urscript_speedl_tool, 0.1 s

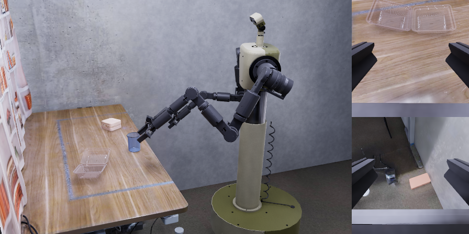R -53 971 2476, -73 68 0, 1 1 100, 78. L -185 696 1615, -76 64 -6, -8 -1 100, 78. Base. Camera 863, 0 34 94, 100 0 0

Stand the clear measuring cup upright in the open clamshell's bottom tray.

speedl(in_tool([0.000, 0.000, 0.000, 0.00, 0.00, 0.00]), a=5) # right
rq_move(0) # right
speedl(in_tool([0.000, 0.000, 0.000, 0.00, 0.00, 0.00]), a=5) # left
rq_move(0) # left
set_base([0.048, 0.000, -0.07])
